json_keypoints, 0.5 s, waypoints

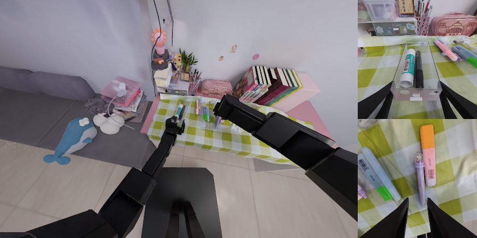R 545 -227 65, 10 -8 -99, -52 -86 2, 31. L 543 31 35, 92 -30 -25, -31 -95 0, 71. Base. Camera 216 25 597, 51 0 -86, 1 -100 0
{"right": {"points": [533.3, -217.1, 184.5, 558.5, -205.0, 65.0, 531.9, -248.8, 66.0]}, "left": {"points": [432.2, 66.0, 64.8, 528.8, -13.0, 34.6, 556.7, 74.0, 34.6]}, "base": [0.0, 0.0, 0.000]}

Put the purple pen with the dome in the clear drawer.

{"right": {"points": [532.6, -220.6, 173.0, 555.7, -207.5, 53.2, 529.3, -250.7, 54.1]}, "left": {"points": [432.2, 66.0, 64.8, 530.5, -7.5, 34.6, 555.0, 68.6, 34.6]}}
